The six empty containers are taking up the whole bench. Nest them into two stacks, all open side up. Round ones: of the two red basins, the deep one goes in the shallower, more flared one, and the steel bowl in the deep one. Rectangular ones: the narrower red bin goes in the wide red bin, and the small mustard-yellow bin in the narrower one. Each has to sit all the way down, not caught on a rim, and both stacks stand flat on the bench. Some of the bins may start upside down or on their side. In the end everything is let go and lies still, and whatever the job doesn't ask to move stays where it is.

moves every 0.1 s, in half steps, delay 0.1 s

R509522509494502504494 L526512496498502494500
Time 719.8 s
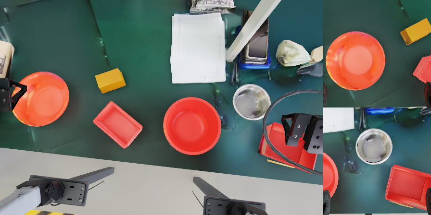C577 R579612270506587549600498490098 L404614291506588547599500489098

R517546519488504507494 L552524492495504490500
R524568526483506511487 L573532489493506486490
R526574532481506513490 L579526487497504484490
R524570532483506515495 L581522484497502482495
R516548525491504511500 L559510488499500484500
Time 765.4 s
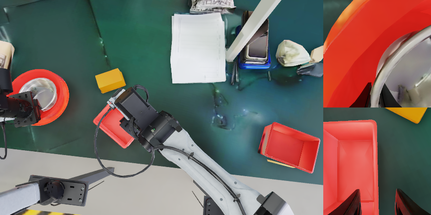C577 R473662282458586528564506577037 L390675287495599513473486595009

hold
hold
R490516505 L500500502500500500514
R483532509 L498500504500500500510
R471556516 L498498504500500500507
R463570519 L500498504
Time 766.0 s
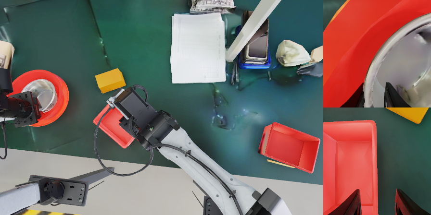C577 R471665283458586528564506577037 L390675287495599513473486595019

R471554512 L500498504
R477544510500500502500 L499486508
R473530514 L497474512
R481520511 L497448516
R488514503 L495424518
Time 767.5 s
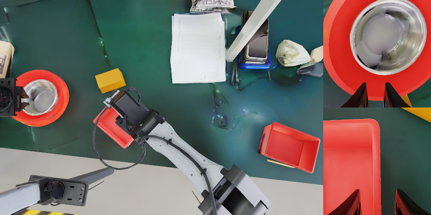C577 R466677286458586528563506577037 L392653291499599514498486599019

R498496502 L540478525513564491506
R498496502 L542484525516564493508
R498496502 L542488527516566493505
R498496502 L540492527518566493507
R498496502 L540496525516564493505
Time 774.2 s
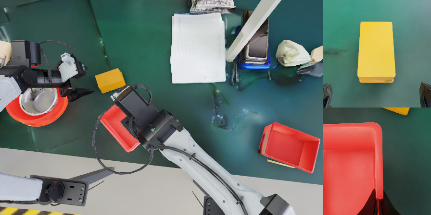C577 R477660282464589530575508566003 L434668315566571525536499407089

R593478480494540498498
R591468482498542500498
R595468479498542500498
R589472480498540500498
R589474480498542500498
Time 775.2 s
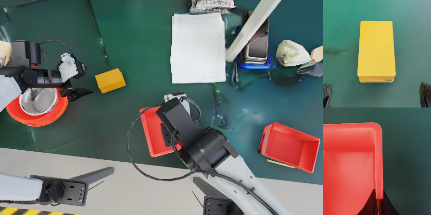C577 R509654274484592535597508523003 L434668315566571525536499407089

R585482478502542498498
R591482476502544498498
R579486479502538498498
R581484480504542500498
R587486476502546498498
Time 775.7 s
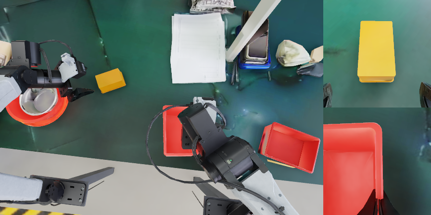C577 R523651270494593536600507498003 L434668315566571525536499407089

R575490477502538498498
R577486479504542498498
R584488474502546496498
R571492477502538496498
R571490479504540498498
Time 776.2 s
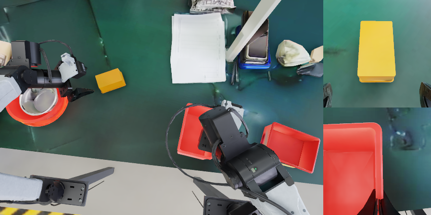C577 R537648267505593536596505473003 L434668315566571525536499407089

R580492474504544496498
R594490469502554496498
R594488469504556494498
R590490472506556494498
R588490472506556494498
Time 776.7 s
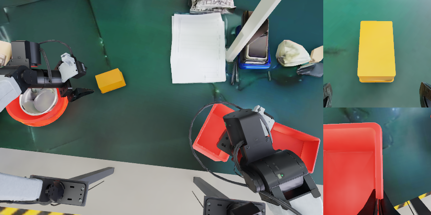C577 R551646263517593532584504446003 L434668315566571525536499407089

R588494470506558494498
R588496468506558494498
R584500468506556494498
R584504466503556492498
R582506464501556492498
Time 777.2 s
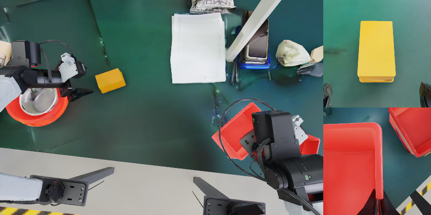C577 R567644260529592526559504419003 L434668315566571525536499407089

R580508462501556490498
R578512465501556490498
R578516465501556490498
R578520465499556490498
R576522465499556490498
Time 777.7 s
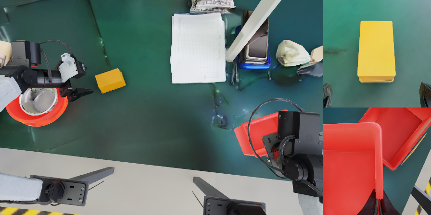C577 R582645256539591515526505404003 L434668315566571525536499407089

R574524467499556490498
R574526467499556488498
R570528467499552488498
R564526468499546488498
R554522468497540490498
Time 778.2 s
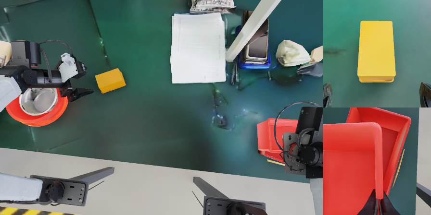C577 R595650252545589501491505401003 L434668315566571525536499407089

R544520471497532490498
R536518473497526492498
R530516474497522492498
R526514474495520492498
R522514476495516492498
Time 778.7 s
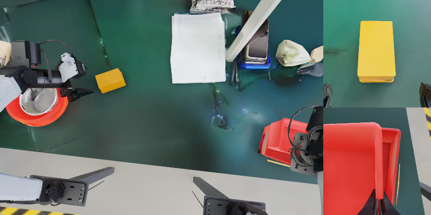C577 R603653250547588494474507404003 L434668315566571525536499407089

R523512478495516492498
R522512476496516494498
R520512477496514494498
R515508479496510494498
R509506481496508494498
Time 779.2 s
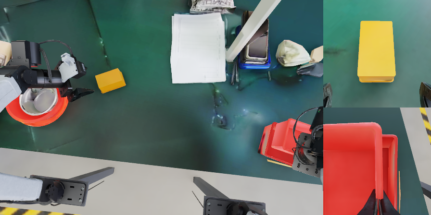C577 R606654249547588490466507406003 L434668315566571525536499407089

R507506481494506494498
R507506481494504494498
R507504481494504494498
R505502486496504496498
R503500490
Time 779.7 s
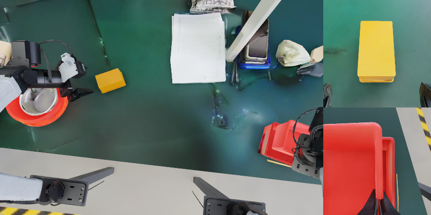C577 R606655248548587488465506407003 L434668315566571525536499407089

R502500494
hold
hold
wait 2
R500526500
R502552502500500498498
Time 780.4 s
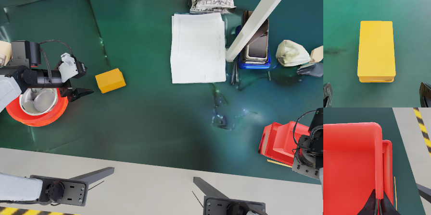C577 R607656247549586486464506407003 L434668315566571525536499407089

R500546498
R500544498
R502544502
R500548502
R498544498
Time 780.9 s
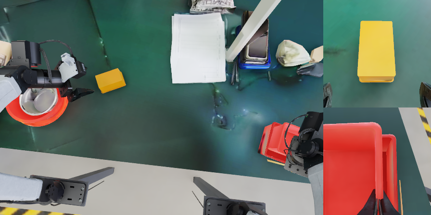C577 R607665247550586488464508407003 L434668315566571525536499407089

R498534500
R500528500
R500524502
R500524502
R500524500
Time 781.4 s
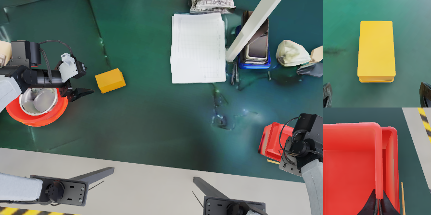C577 R607671247550586487463507407003 L434668315566571525536499407089

R500524500
R498524500
R500518500
R500512500
R500508502
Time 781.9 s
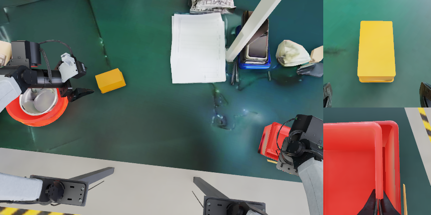C577 R607674247550586487463507407003 L434668315566571525536499407089

R500506502
R500506502
R500504502
hold
hold
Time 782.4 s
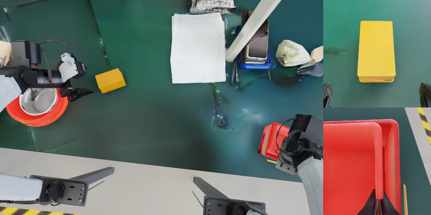C577 R607675247549586486463506407003 L434668315566571525536499407089

hold
hold
R500498504500500500514 L512512505
R500498504500500500510 L527526510
R500496504502500500507 L543546515
R500496506 L551560515
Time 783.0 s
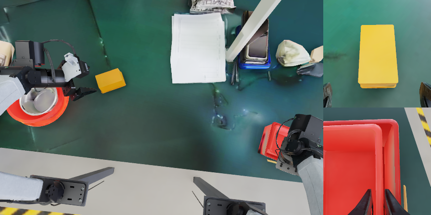C577 R607675247549586485463505407013 L437670317566570526535501406089

R500496506 L537550510494498500500
R505484510 L528542506494496500500
R509472513 L525536512
R509454511 L519526509
R509442507 L508518501496496502500
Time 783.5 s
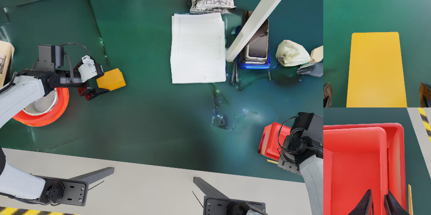C577 R608672248550586486463506407013 L445679319567570525534501406089

R506426506502498498500 L498506502
R505412508506496498500 L496502506
R505418508508494495500 L496502504
R481432509511480491500 L496502504
R456446507511466489500 L498502502
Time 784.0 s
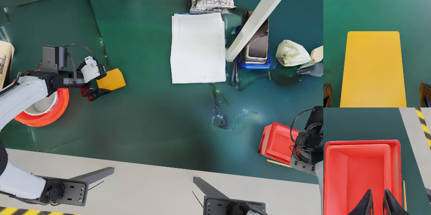C577 R609659249550585487464507407013 L446680319566571525536499407089

R440454506513456487500
R436470498509452487500
R435480494505452488500
R438482498507452487500
R440480500509452487505
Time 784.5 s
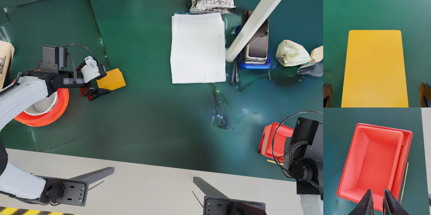C577 R597649251558581513493520402013 L446681319566571525536500407089

R442482500509452487505
R444482500509452487505
R444484500507452487500
R444484500509450487500
R444486500509450487500
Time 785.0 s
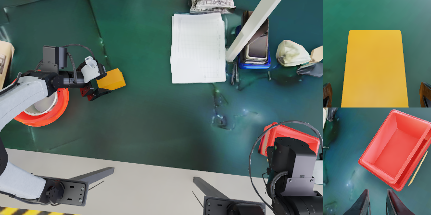C577 R584643253555573540526531409019 L446681319566571525536500407089

R442486500509452487500
R442486502509452487500
R444488502511452487505
R444488502513454489505
R442486502513454489500
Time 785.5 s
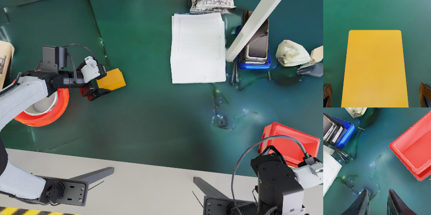C577 R571637254540563566556539427022 L446681319566571525536500407089

R440486502513454489500
R438484502515454489500
R436484502515454489500
R432482503517454491506
R430482501519454491506
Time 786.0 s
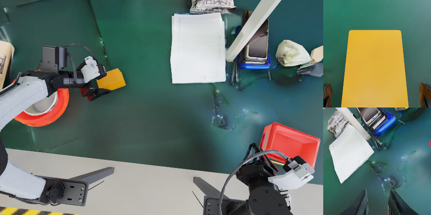C577 R557631256518551584577546455025 L446681319566571525536500407089

R426482501519456491505
R424482501521458491500
R450494499513472491500
R452494499513474491500
R440488502518474493500
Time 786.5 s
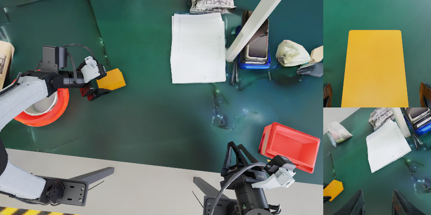C577 R542624257494537593584551485030 L446681319566571525536500407089

R442490500516474493500
R440494500515476491506
R430492503518476493506
R424494503517476491500
R450510501509484487500
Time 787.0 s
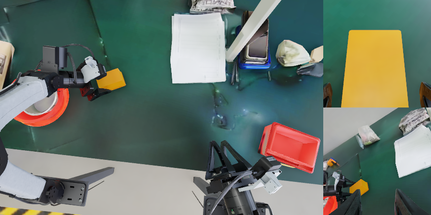C577 R529616258477520595582557508036 L446681319566571525536500407089

R458512501507488487500
R460506501507490491500
R456506501509490491500
R462512501507490489500
R468514500505492490500
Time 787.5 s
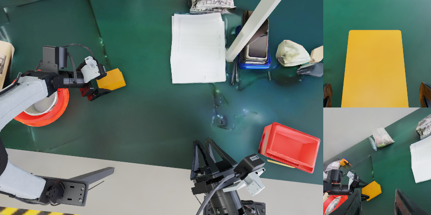C577 R520613259471512595581556517036 L446681319566571525536500407089

R474512498503492492500
R476512498503492492500
R478512498503492492500
R476514498503492492500
R474516498503492492500
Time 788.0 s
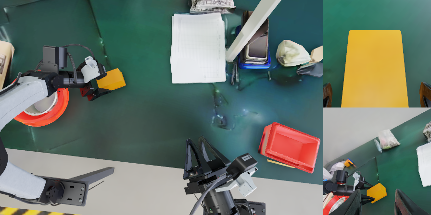C577 R516611260469508595580556522036 L446681319566571525536500407089

R480518497501492492500
R486520497501494492500
R490518497499494492500
R492518497499494492500
R492518497499494492500
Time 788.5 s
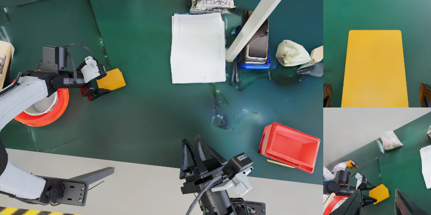C577 R514611260468506594580556523036 L446681319566571525536500407089

R492518495499494492500
R492516497500494494500
R492508497
R494504496
R496500498
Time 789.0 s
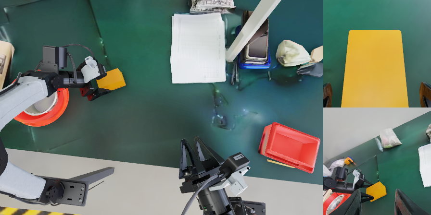C577 R514613260467508594581553524036 L446681319566571525536500407089

hold
hold
hold
hold
hold
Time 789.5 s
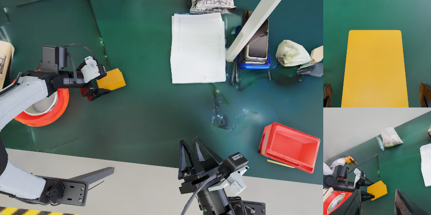C577 R513613260466508594581553525036 L446681319566571525536500407089

L500500500500500500460
L500500500500500500460
L500500500500500500460
L500500500500500500460
L500500500500500500460
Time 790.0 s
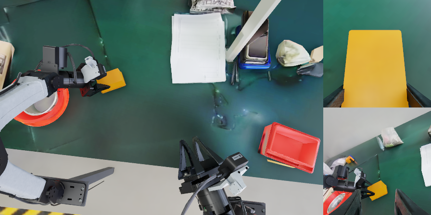C577 R513613260466508594581553525036 L446681319566571525536500407053

L500500500500500500460
L500470500
L500442500
L514400497494496494490
L528364500493492488490
L550360503491486479490
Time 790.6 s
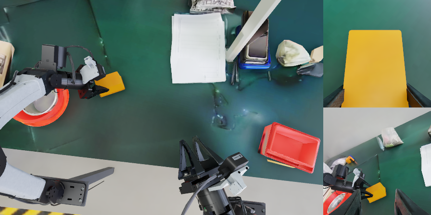C577 R513613260466508594581553525036 L446677315565574518537491408053

L566372495486482473490
L573398479472482470490
L574412473464480468490
L574408475462480469490
L574402473462480471490
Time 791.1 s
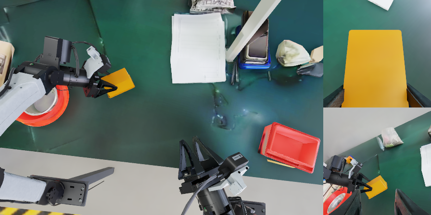C577 R513613260466508594581553525036 L458664311572568513544470415053

L574398473460482471490
L572398471458482473490
L572402469456484475490
L570402469456486477490
L570402467456488477490
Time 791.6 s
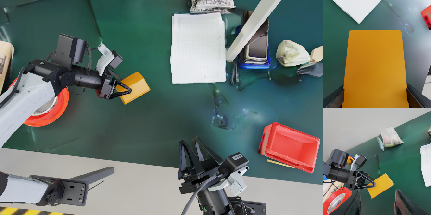C577 R513613260466508594581553525036 L472655304579561501547441434053

L570404467454488479490
L570408465451490481490
L570410465449490483490
L568416467449492487490
L566426465445494490490
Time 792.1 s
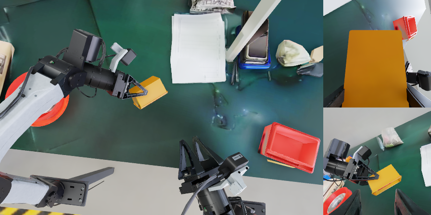C577 R513613260466508594581553525036 L485642297584552489544421458053

L568434467443494492490
L566436465441496494490
L566436463442496498490
L564434466444498498490
L545446477460498499490
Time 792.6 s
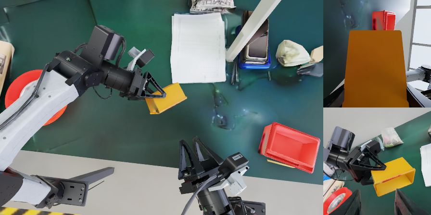C577 R513613260466508594581553525036 L498634289586545475544411489053

L539450479462498501490
L537452479464500500490
L541452479466502500490
L529460484476502498490
L525464486480500499490
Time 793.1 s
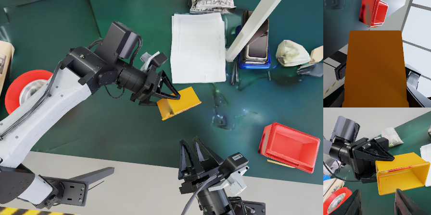C577 R513613260466508594581553525036 L506628285585540465546412511053

L521464489482500499490
L523462488484502499490
L521466489484502499490
L519468489486502497490
L517468489486502497490
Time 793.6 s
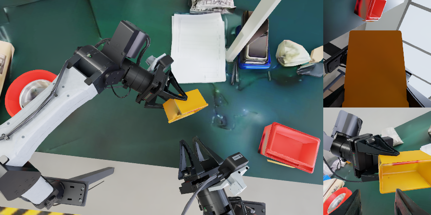C577 R513613260466508594581553525036 L510626283584538461548415521053

L519468489488502497490
L518468493490502497490
L514472495494502496490
L508474497
L506476498
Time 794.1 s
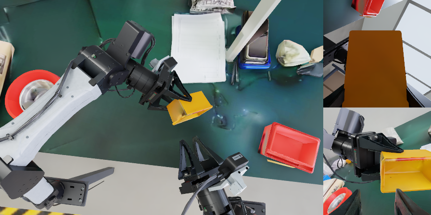C577 R513613260466508594581553525036 L512624282584536459549417527053

L506476498
L506476498
L504482496
L502490496
L500496498
